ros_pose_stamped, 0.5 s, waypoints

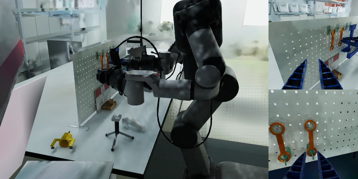R 426 27 290, 98 22 -1, -22 98 1, 24. L 393 230 291, 77 -64 0, -64 -77 0, 25. Camera -49 1175 575, 27 -90 -34, -96 -29 0
right_pose: {position: {x: 0.4262, y: 0.0270, z: 0.2901}, orientation: {x: -0.077, y: 0.705, z: 0.080, w: 0.700}}
right_gripper: {position: 0.0242}
left_pose: {position: {x: 0.3931, y: 0.2304, z: 0.2908}, orientation: {x: 0.665, y: -0.242, z: 0.664, w: 0.241}}
left_gripper: {position: 0.0247}

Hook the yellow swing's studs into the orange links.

right_pose: {position: {x: 0.3807, y: -0.0394, z: 0.3102}, orientation: {x: -0.342, y: 0.645, z: 0.048, w: 0.682}}
left_pose: {position: {x: 0.4136, y: 0.2967, z: 0.2103}, orientation: {x: 0.802, y: -0.122, z: 0.564, w: 0.154}}
left_gripper: {position: 0.0721}
